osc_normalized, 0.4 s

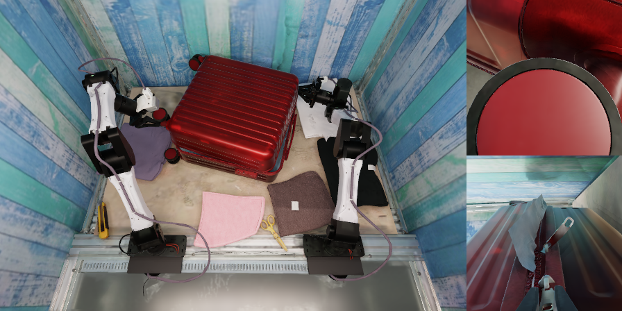R 628 -235 119, 40 92 -2, -5 1 -100, 8. L 420 318 196, 14 -66 -74, -99 -10 -10, 54. Camera -170 18 947, 50 2 -87, 0 -100 -2

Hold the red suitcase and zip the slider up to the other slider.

[0.045, 0.105, -0.001, -0.004, 0.001, 0.092, 1.00, -0.001, -0.001, 0.000, 0.000, 0.000, 0.000, 0.40]
